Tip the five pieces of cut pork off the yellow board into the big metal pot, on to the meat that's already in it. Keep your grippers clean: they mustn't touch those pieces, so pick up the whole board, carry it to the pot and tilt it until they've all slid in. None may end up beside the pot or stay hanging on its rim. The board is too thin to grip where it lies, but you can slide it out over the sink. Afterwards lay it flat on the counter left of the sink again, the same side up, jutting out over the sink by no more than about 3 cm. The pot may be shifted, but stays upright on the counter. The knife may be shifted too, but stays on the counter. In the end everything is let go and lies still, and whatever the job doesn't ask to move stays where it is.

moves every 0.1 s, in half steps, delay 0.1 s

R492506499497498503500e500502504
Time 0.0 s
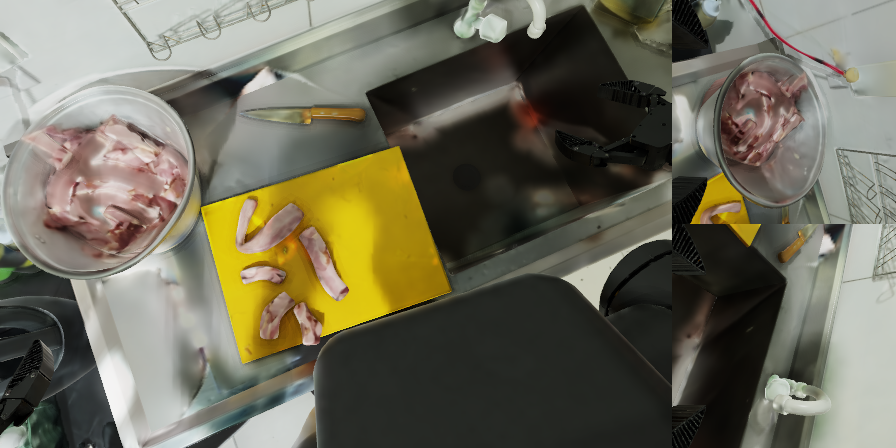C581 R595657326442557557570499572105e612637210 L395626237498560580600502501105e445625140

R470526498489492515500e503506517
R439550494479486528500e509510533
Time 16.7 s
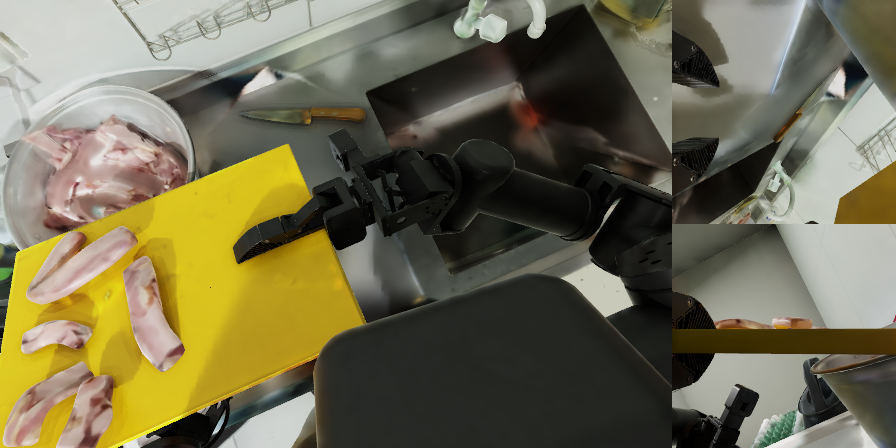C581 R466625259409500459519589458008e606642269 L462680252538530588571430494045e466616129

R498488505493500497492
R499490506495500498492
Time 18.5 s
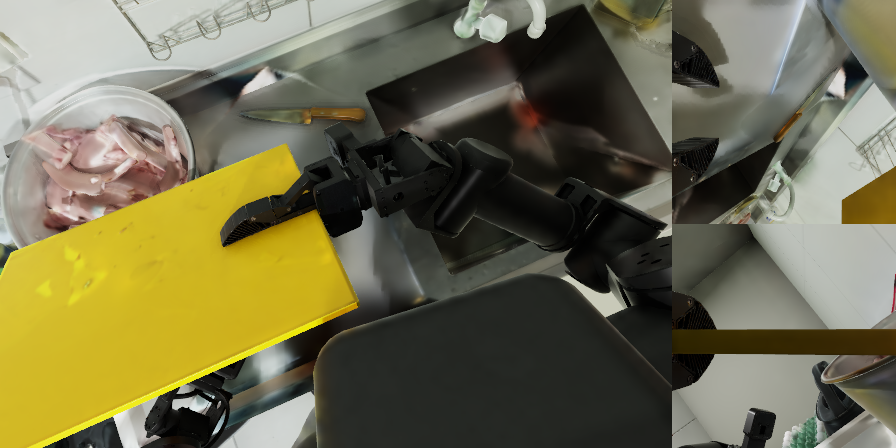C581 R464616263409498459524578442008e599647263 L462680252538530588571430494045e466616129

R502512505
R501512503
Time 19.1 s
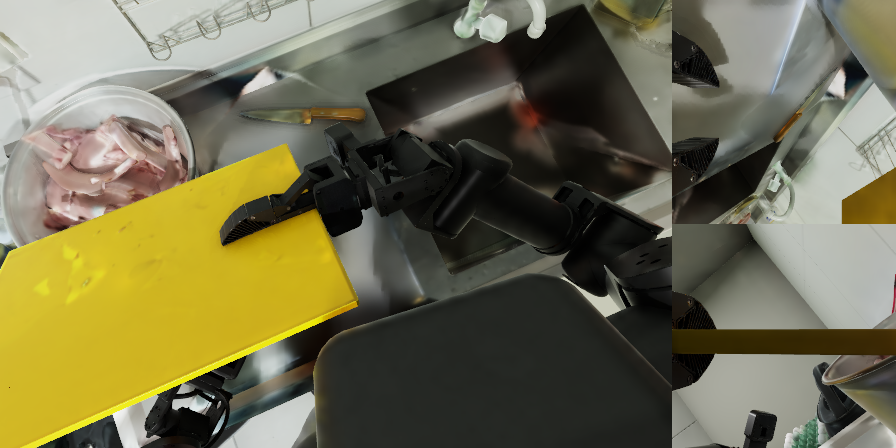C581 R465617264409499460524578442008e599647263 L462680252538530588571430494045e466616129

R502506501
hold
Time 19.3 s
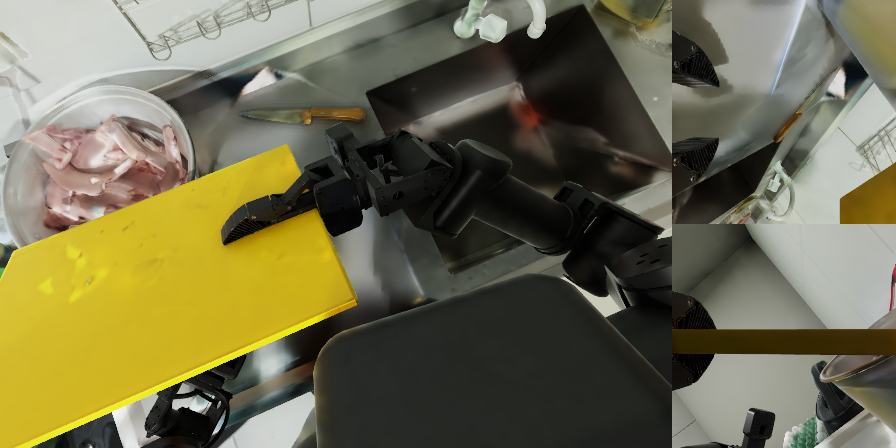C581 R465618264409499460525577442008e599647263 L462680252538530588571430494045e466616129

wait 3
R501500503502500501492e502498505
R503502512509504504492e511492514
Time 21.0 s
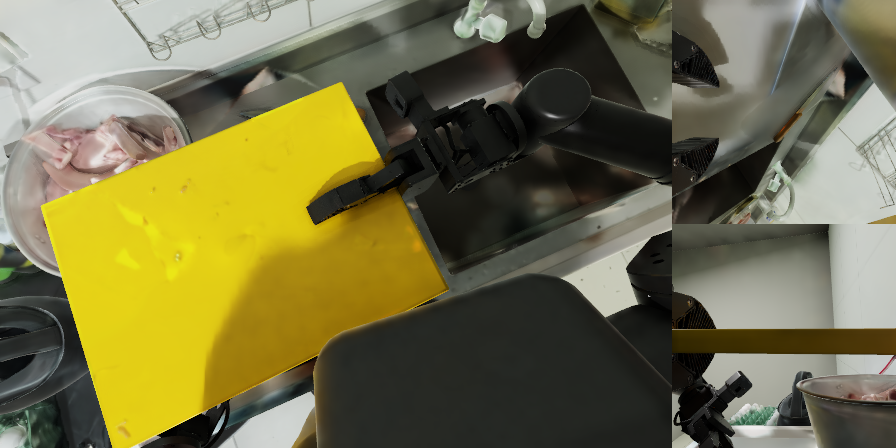C581 R494625272412498453500600496008e626615282 L462680252538530588571430494045e466616129

R549508509507494499492e521456507
R528504511e512474503
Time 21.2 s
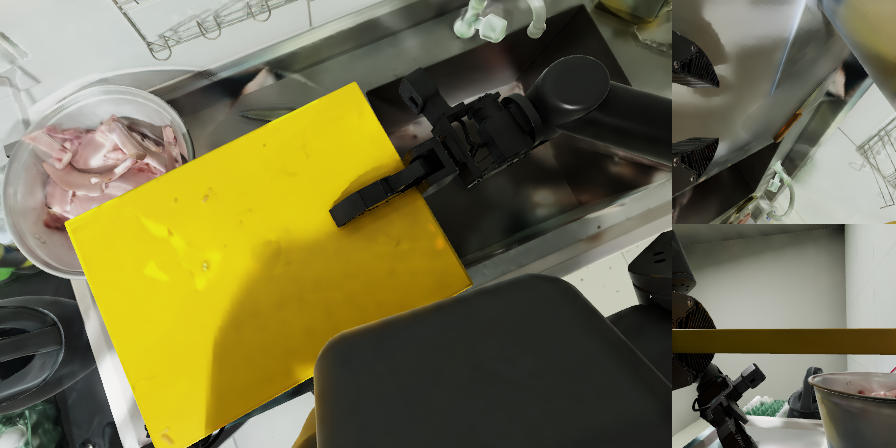C581 R500626272413500450501600500008e629611282 L462680252538530588571430494045e466616129

R508500510e504490502
R500496511
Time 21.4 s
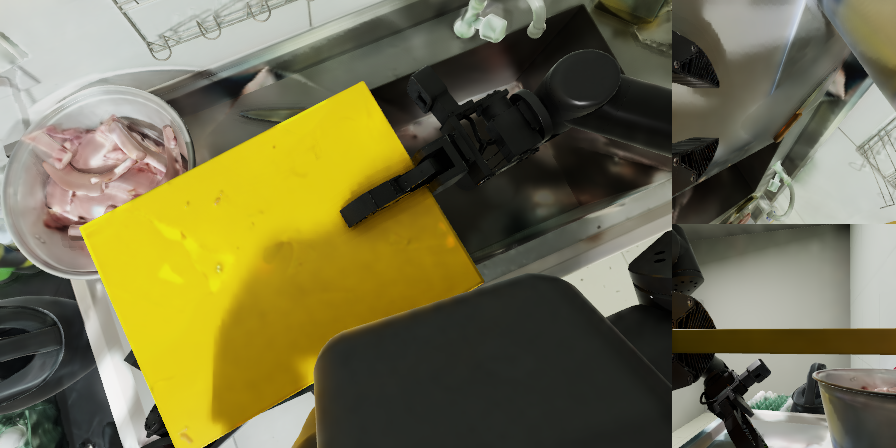C581 R501627272414501450501600500008e629609282 L462680252538530588571430494045e466616129

R498494510
R496494509
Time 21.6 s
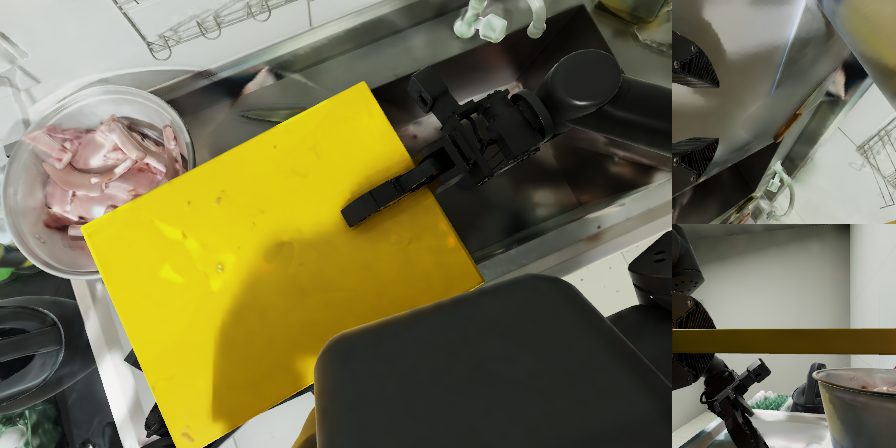C581 R501627272414501450501600500008e630609282 L462680252538530588571430494045e466616129

R496494509
R496494509
R497496507
R498498504
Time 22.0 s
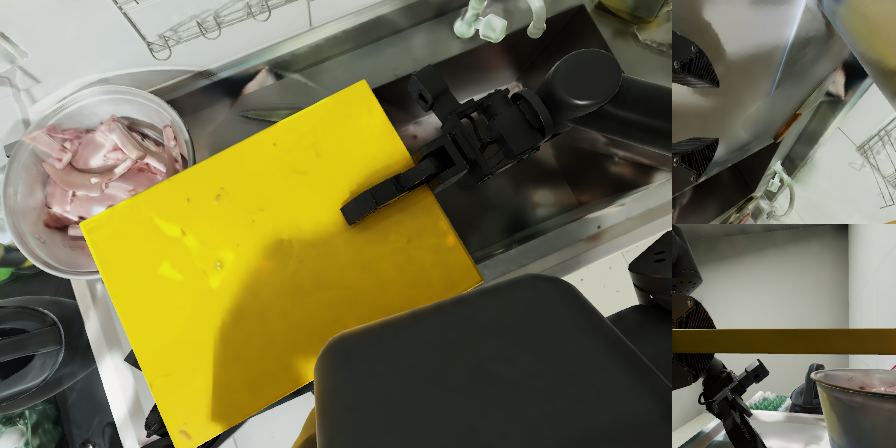C581 R501627273413500450501600500008e630609283 L462680252538530588571430494045e466616129

hold
R505502504499498502492e497502501
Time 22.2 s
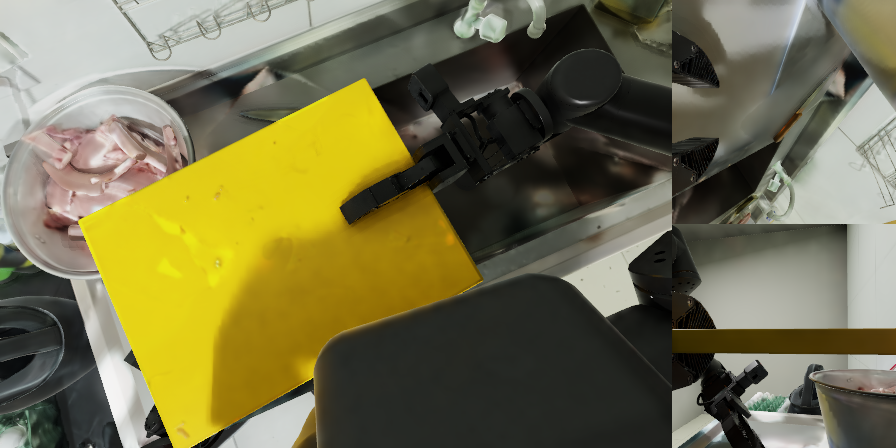C581 R501627273413500451501600500008e630609283 L462680252538530588571430494045e466616129

R514510513503500503492e501500498
R528524526506500505492e507496494
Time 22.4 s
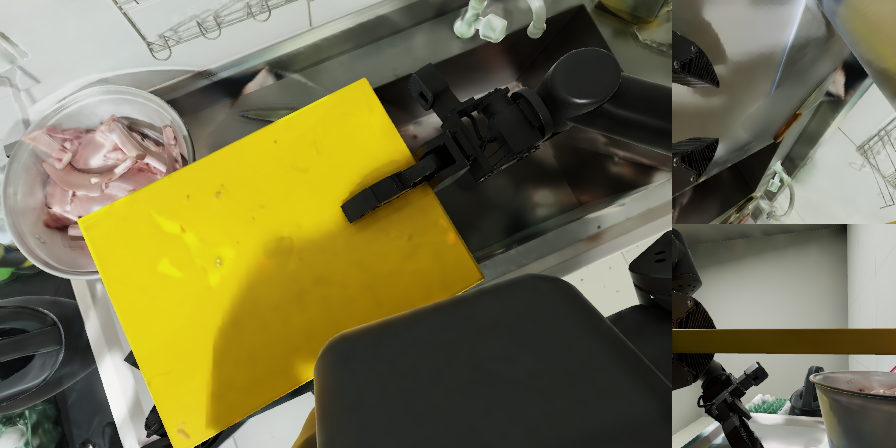C581 R502627274413499450499600500008e630609282 L462680252538530588571430494045e466616129

R547538537507502503492e510492492
R564546544505502502492e514488489
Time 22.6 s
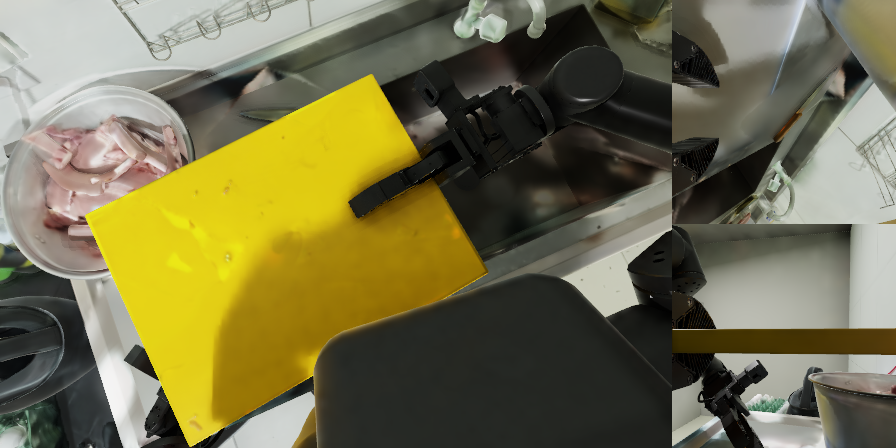C581 R506630277413498450496600502008e631608282 L462680252538530588571430494045e466616129

R576552545e514486489
R585552545501500498492e514486489
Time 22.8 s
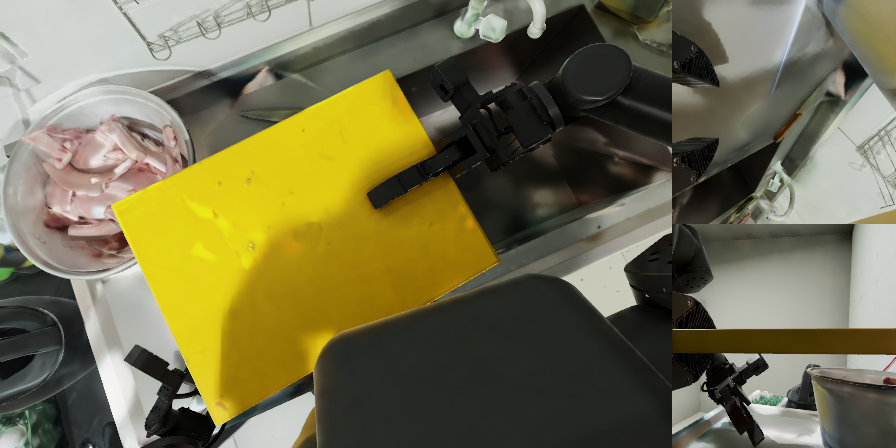C581 R514635281413497450495600503008e632607280 L462680252538530588571430494045e466616129

R588548542500498496492e513486491
R586542539497500492492e510486492
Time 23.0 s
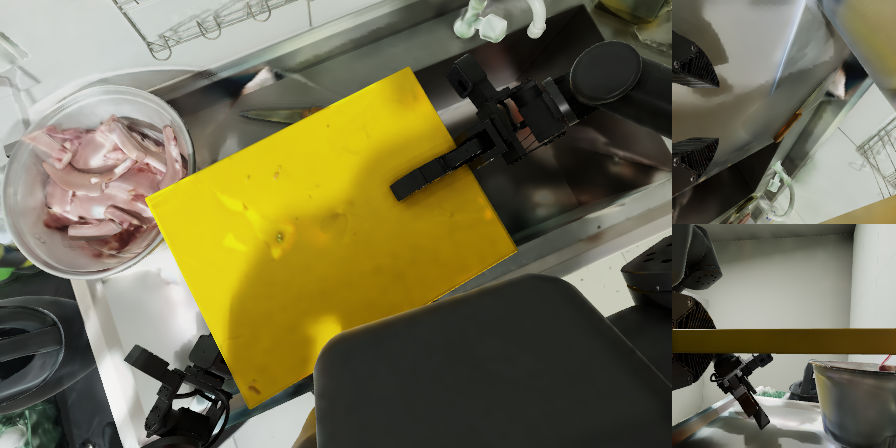C581 R523640285414498449496600503008e633606280 L462680252538530588571430494045e466616129

R577532533496502494492e510486492
R563524526496502494492e510490493
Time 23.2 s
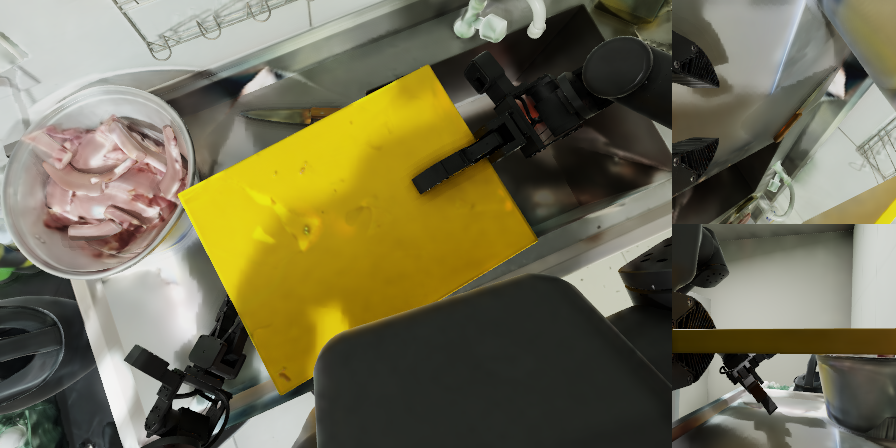C581 R531643289414499449498600501008e634604279 L462680252538530588571430494045e466616129

R539514515496502494492e503494497
R516506509e503496499
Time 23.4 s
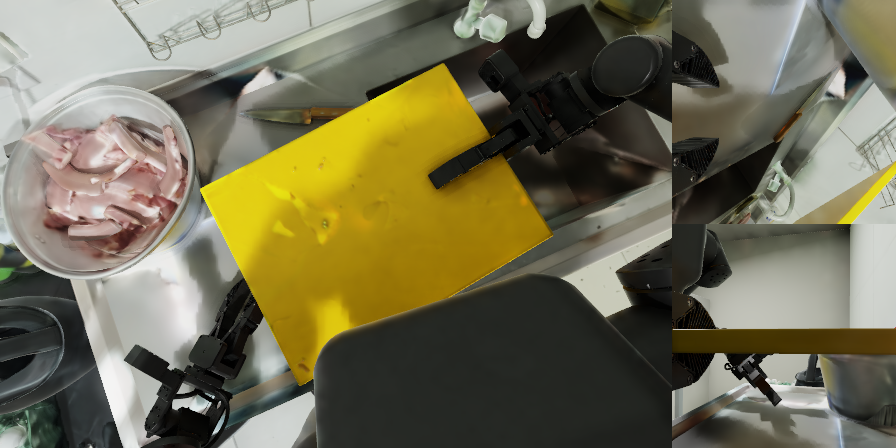C581 R536645290414500450500600500008e635604278 L462680252538530588571430494045e466616129

R505502502
R504502502
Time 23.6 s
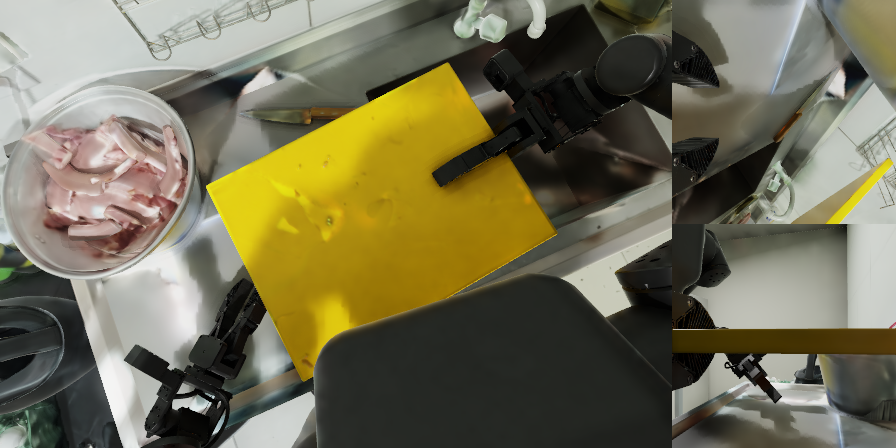C581 R536645290413500450500600499008e635603278 L462680252538530588571430494045e466616129

hold
hold
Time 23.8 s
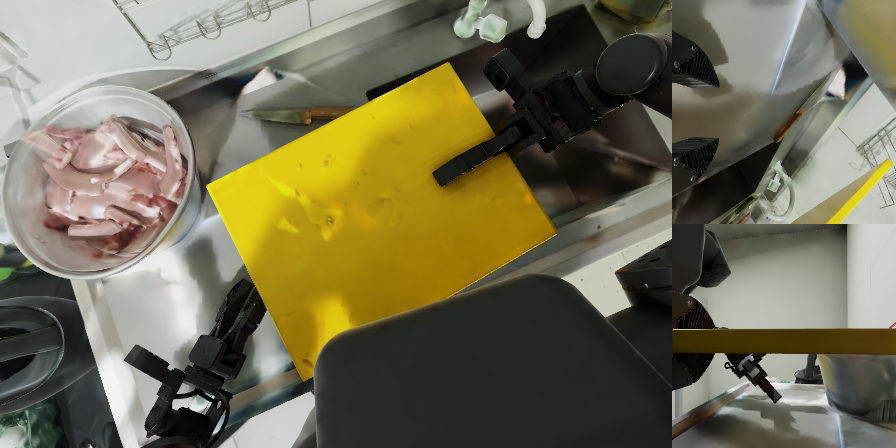C581 R536644290413500450500600499008e635603278 L462680252538530588571430494045e466616129

R502504501
hold
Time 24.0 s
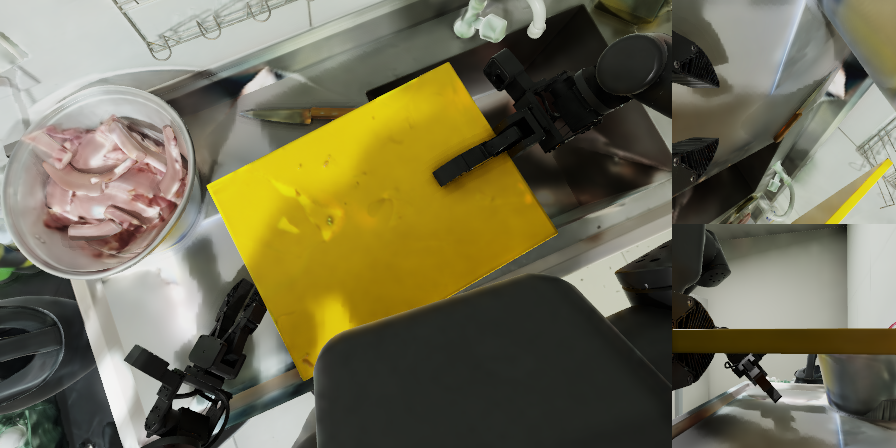C581 R536645291413500450500600500008e635603278 L462680252538530588571430494045e466616129

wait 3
R502512505e498508499
R507542519501506503492e493524497
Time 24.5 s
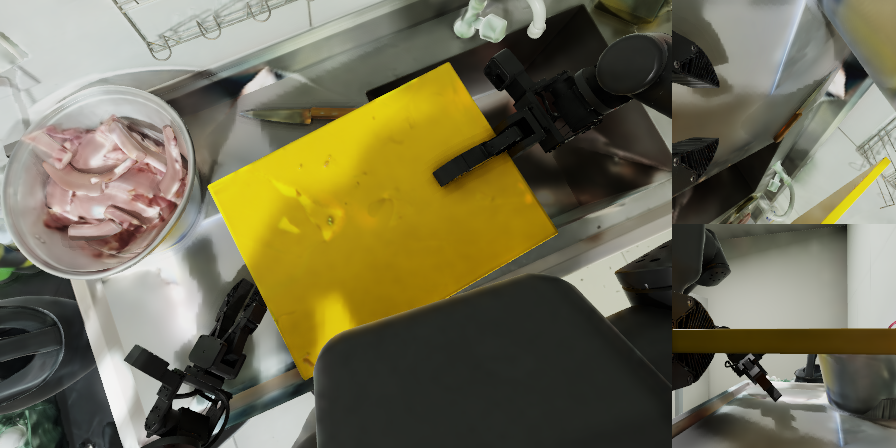C581 R537646291414500450500600500008e635604278 L462680252538530588571430494045e466616129

R513582530501514503492e486540492
R521616527500516500492e482554487
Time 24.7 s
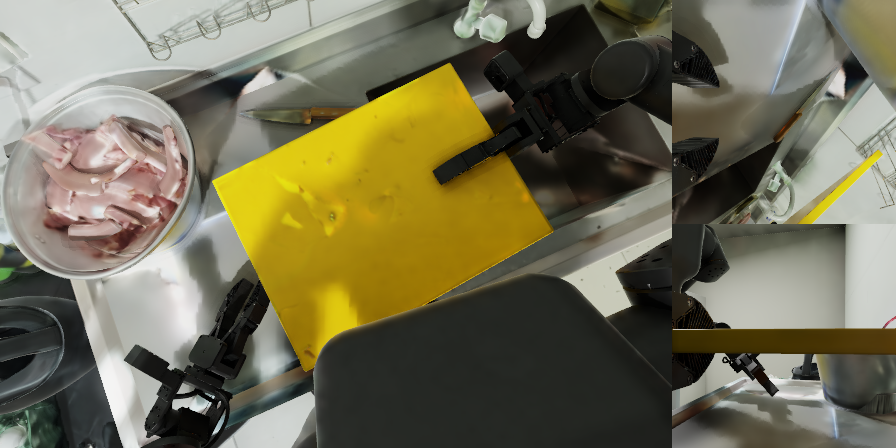C581 R538653294411499454499600501008e633608277 L462680252538530588571430494045e466616129

R529634509498512499492e475562487
R534634489498506499492e472562485
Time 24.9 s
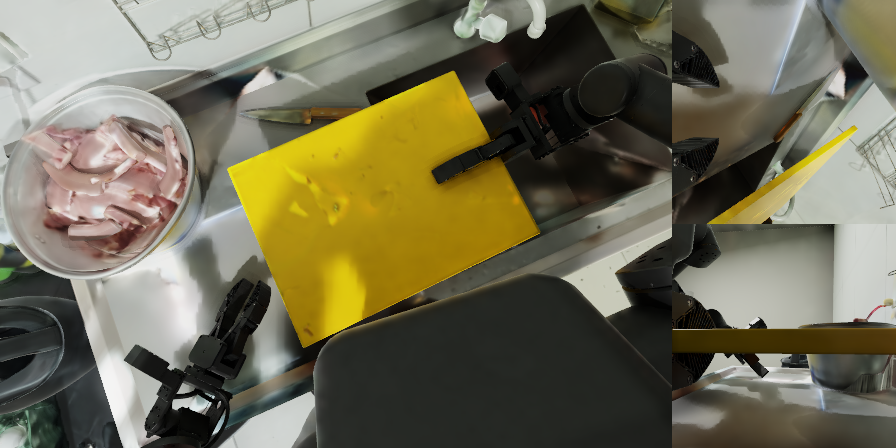C581 R541667296410500457499600501008e631614276 L462680252538530588571430494045e466616129

R532620473e472556485
R528594467496498498492e476544485
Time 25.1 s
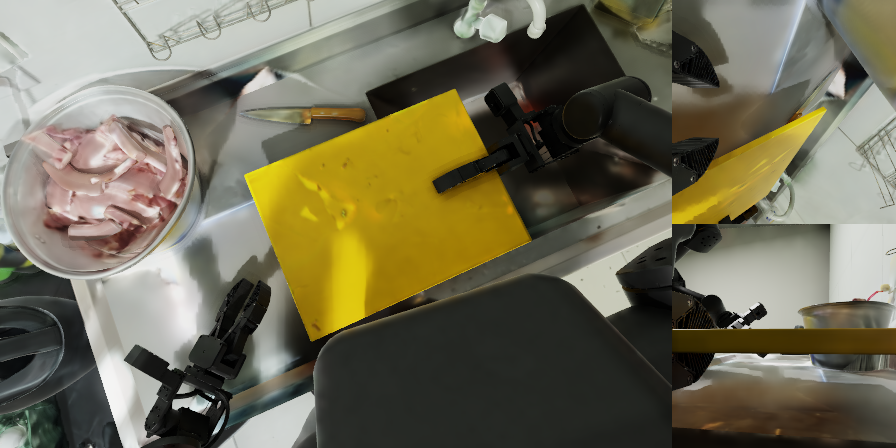C581 R545680293409501458500600501008e628619275 L462680252538530588571430494045e466616129

R517556472e484528491
R506524487e495510496
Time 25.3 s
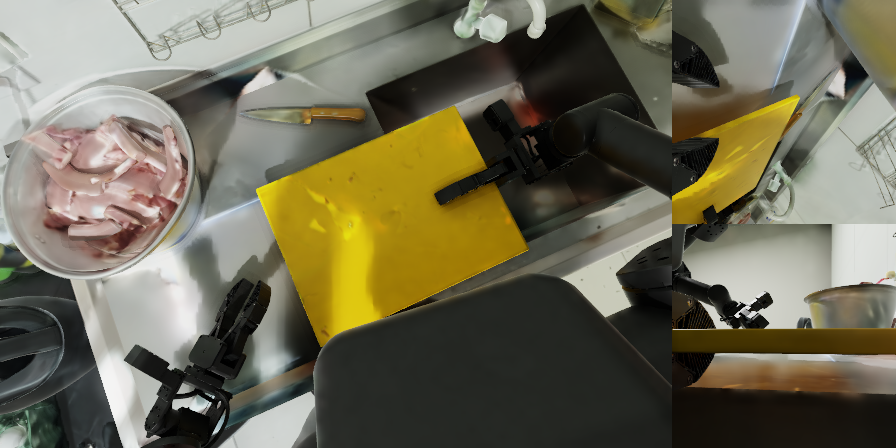C581 R547686290410500457501600499008e627622274 L462680252538530588571430494045e466616129

hold
hold
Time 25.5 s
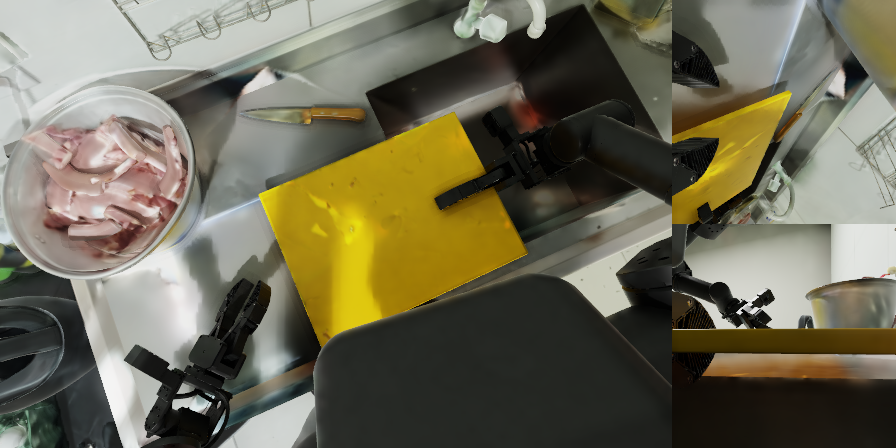C581 R547687290410500457500600499008e626623273 L462680252538530588571430494045e466616129

hold
hold
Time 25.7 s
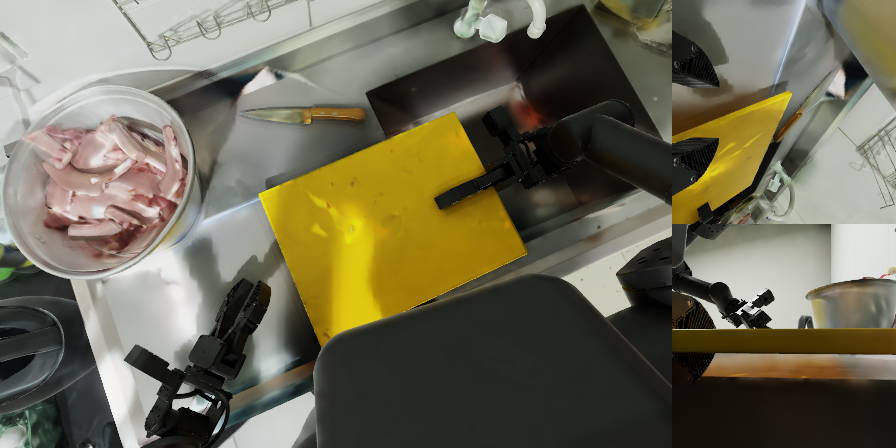C581 R547687290410500457500600499008e626623273 L462680252538530588571430494045e466616129

hold
hold
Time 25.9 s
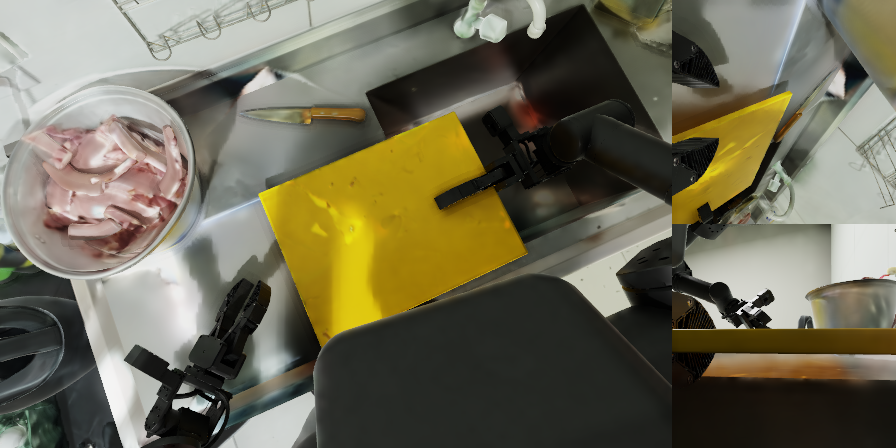C581 R547687290410500457500600499008e626623273 L462680252538530588571430494045e466616129

hold
hold
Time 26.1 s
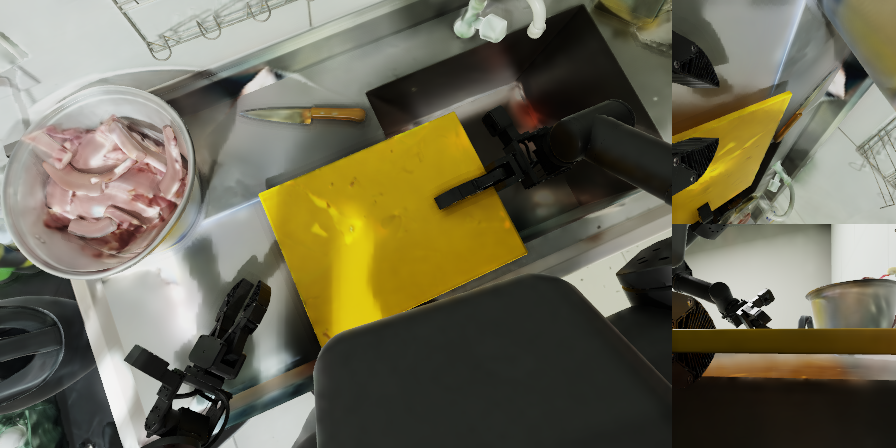C581 R547687290410500457500600500008e626623273 L462680252538530588571430494045e466616129

hold
hold
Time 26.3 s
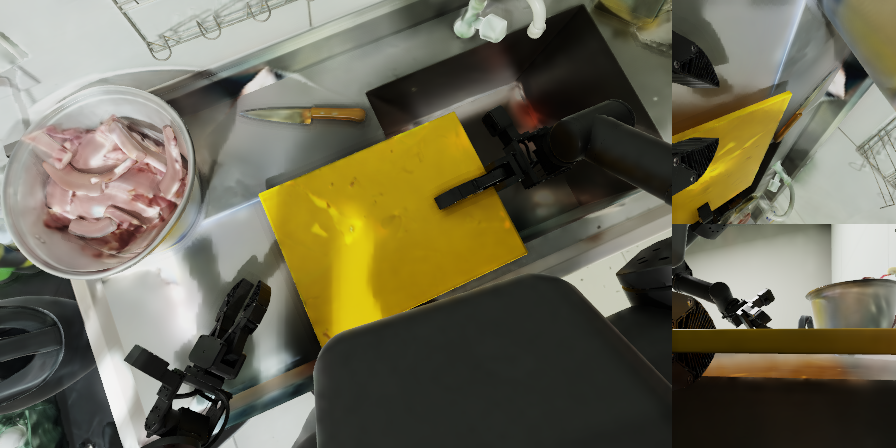C581 R547687290410500457500600500008e626623274 L462680252538530588571430494045e466616129

R498508499
R496518498
R495526498
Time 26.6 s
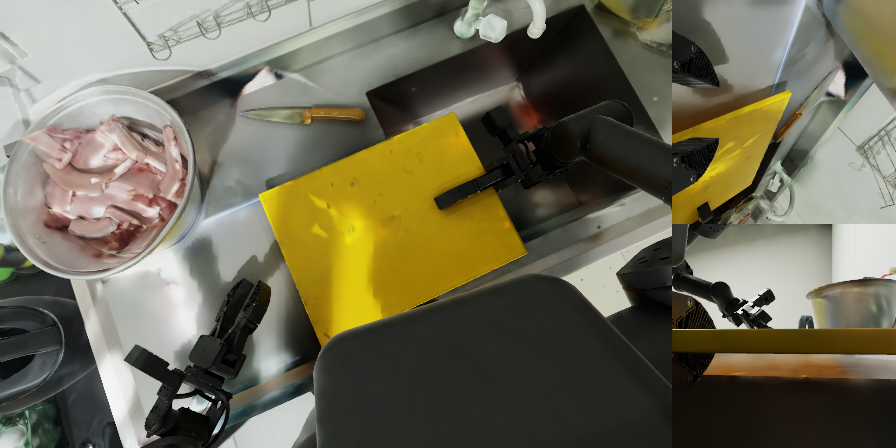C581 R547688290410500457500600500008e625624274 L462680252538530588571430494045e466616129

R495526498
R494526499
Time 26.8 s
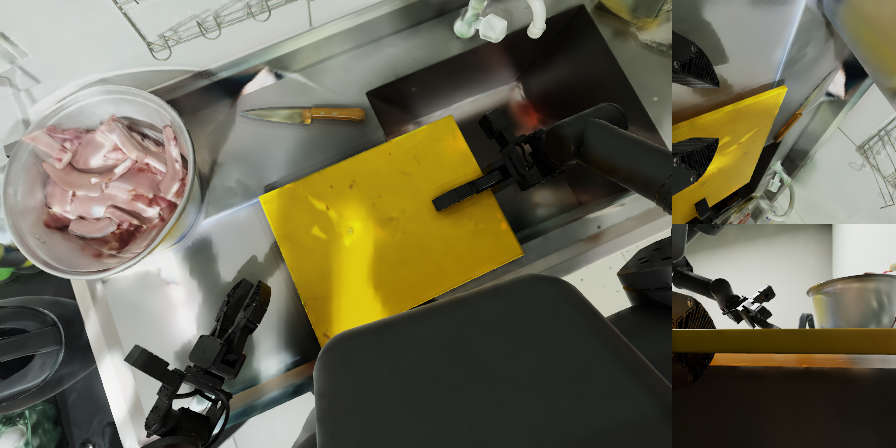C581 R546691289410500457500600500008e624626274 L462680252538530588571430494045e466616129

R494524499
R496518498
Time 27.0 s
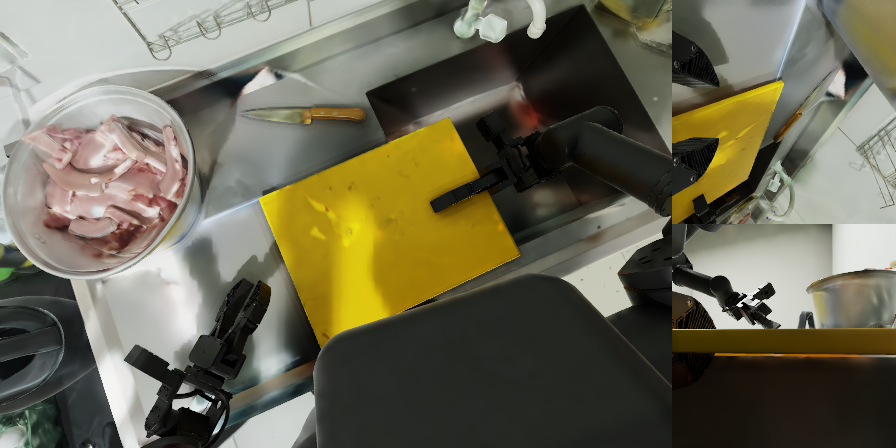C581 R546694289410500457500600500008e622628274 L462680252538530588571430494045e466616129

R498512499
R500510500501500498520
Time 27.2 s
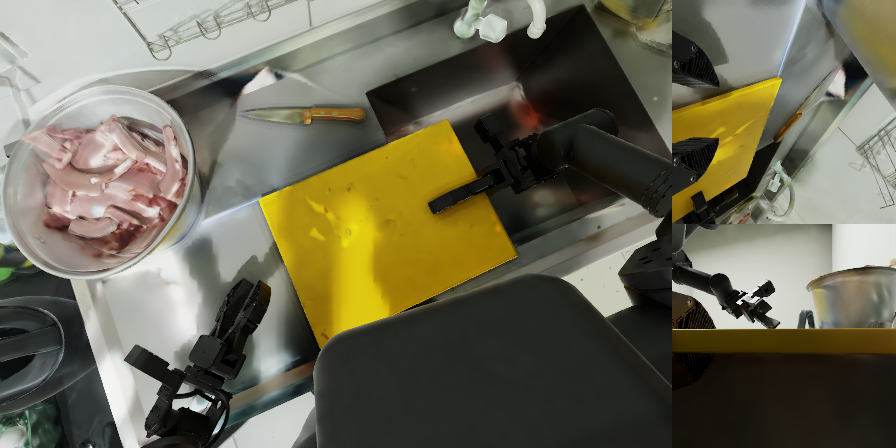C581 R546695289410500457500600500008e621628274 L462680252538530588571430494045e466616129

R499508502500500500520
R500506500500500500517
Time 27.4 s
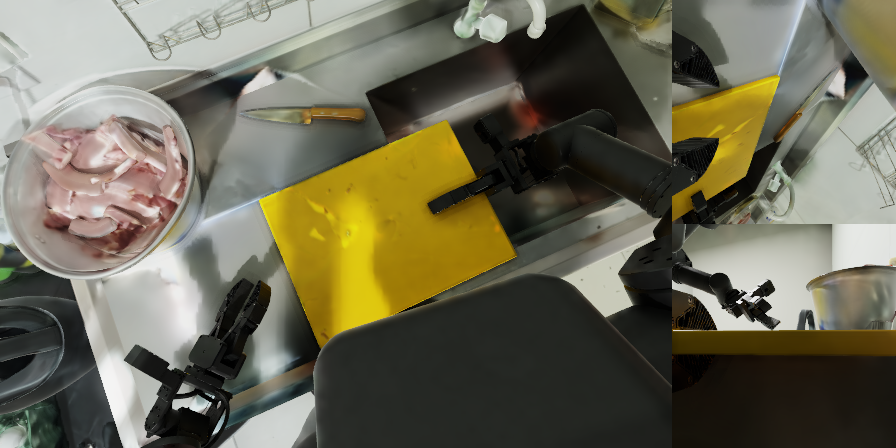C581 R545694290410498457498600499021e621629274 L462680252538530588571430494045e466616129

R503514497502500495507
R517514501503502493500
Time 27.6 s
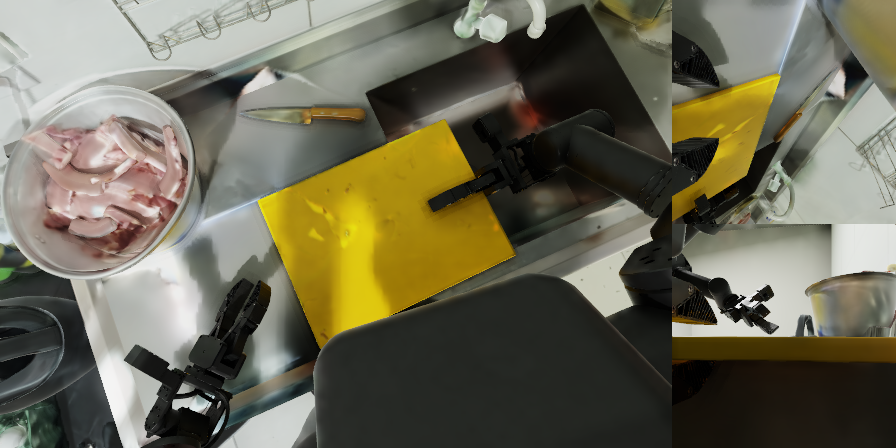C581 R545694290410498457498600499027e621629274 L462680252538530588571430494045e466616129

R527512508503504493500
R533514510502504490500
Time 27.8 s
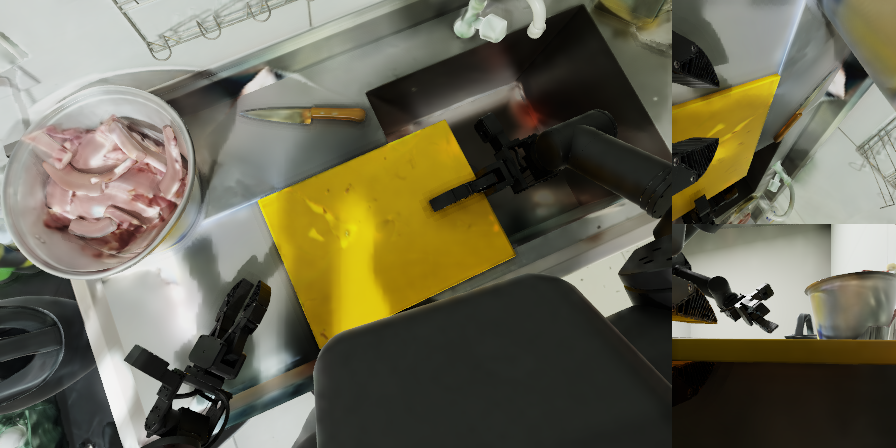C581 R547694290409499458499600500028e621628274 L462680252538530588571430494045e466616129

R525514507501502492500
R527514508501502492500
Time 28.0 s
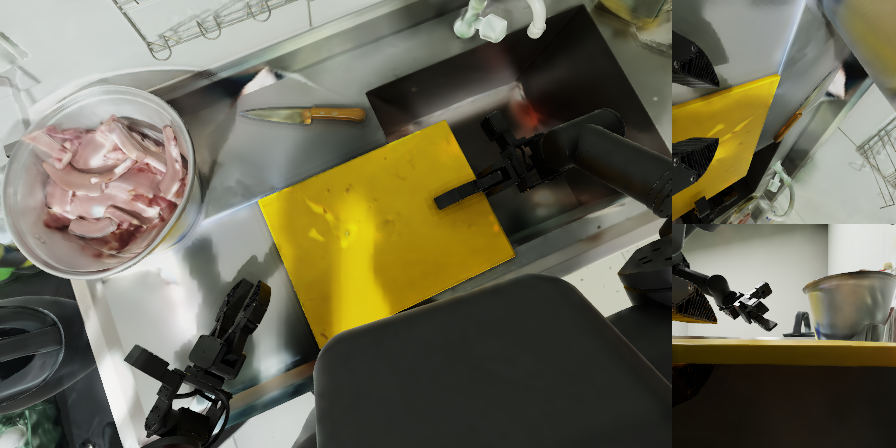C581 R549694291409500459500600500028e622627274 L462680252538530588571430494045e466616129

R531514510501504492500
R536514512502506490500
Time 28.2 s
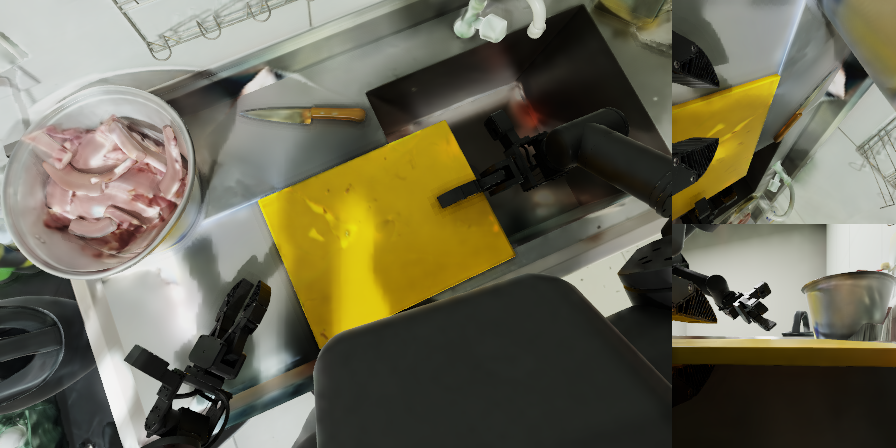C581 R551694293408500460500600500028e623627274 L462680252538530588571430494045e466616129

R526516505502504490500
R527518503502502490500
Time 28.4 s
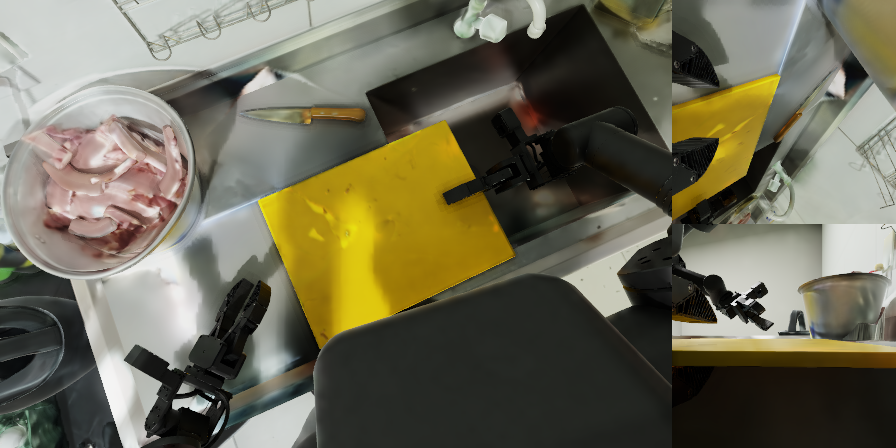C581 R553693294407502462501600501028e624626273 L462680252538530588571430494045e466616129

R531518505502502490500
R538518508503504488500
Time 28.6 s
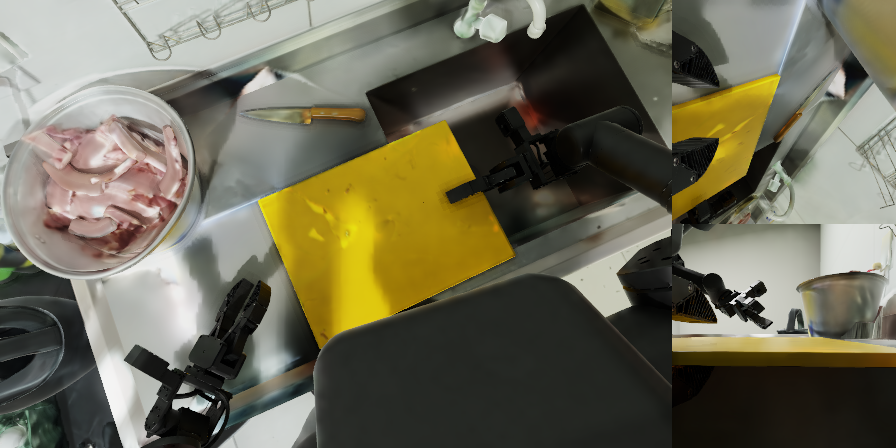C581 R555693295407502463502600501028e625625273 L462680252538530588571430494045e466616129

R529518504502504490500
R529518504502504490500
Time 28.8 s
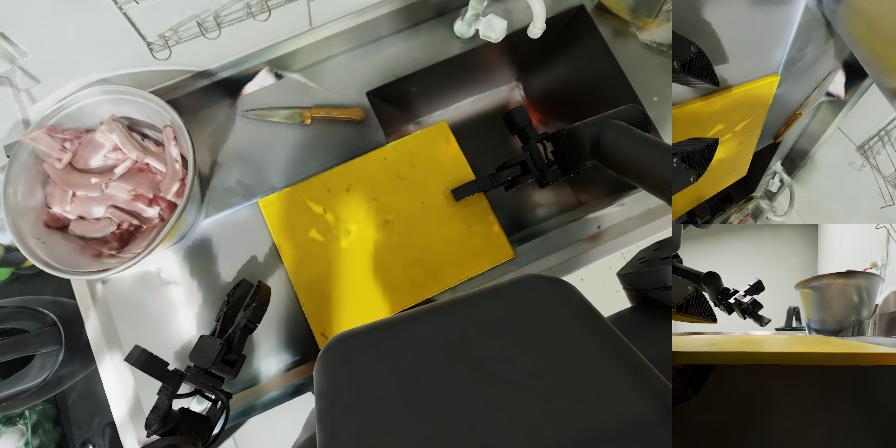C581 R558693296407504464503600502028e626624273 L462680252538530588571430494045e466616129

R532518506502504490500
R538518508502504490500
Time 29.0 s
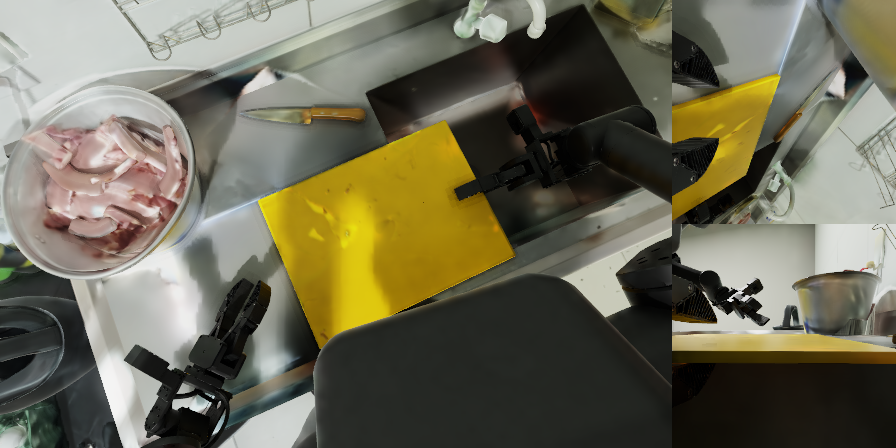C581 R560693296406505466505600502028e627623273 L462680252538530588571430494045e466616129

R529516504501502492500
R529518504500502489500
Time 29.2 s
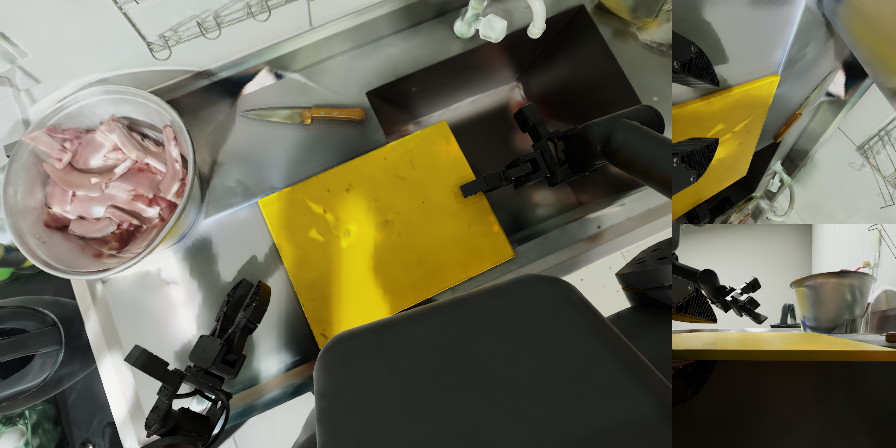C581 R562693297406505467505600502028e627622273 L462680252538530588571430494045e466616129

R532518506501504487500
R538518508503504488500
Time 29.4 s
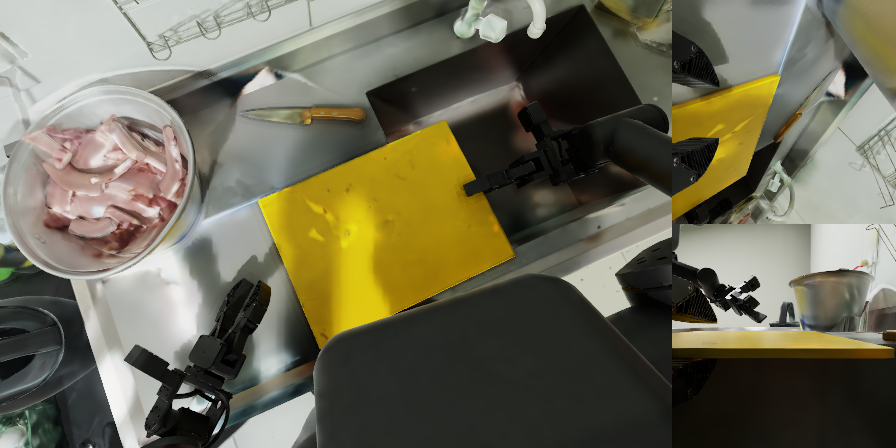C581 R564693298406507468507600502028e628622273 L462680252538530588571430494045e466616129

R529518504502502490500
R529516504502502490500
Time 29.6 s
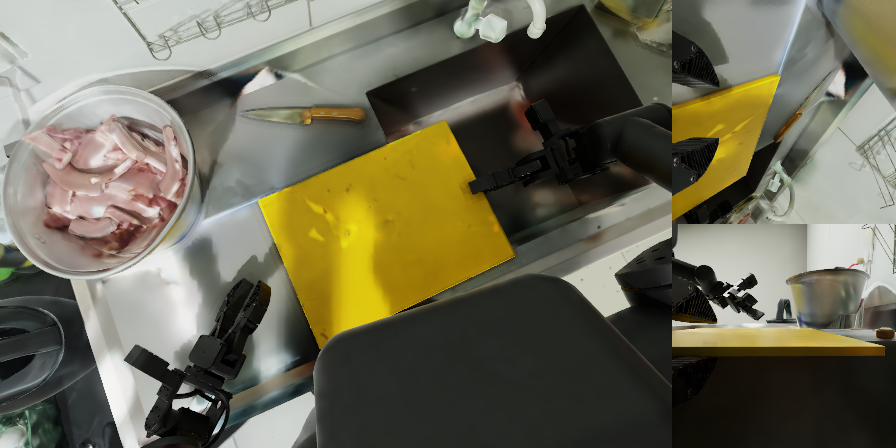C581 R566694299405508469508600503028e628621273 L462680252538530588571430494045e466616129

R534516507500504489500
R540516509500506489500
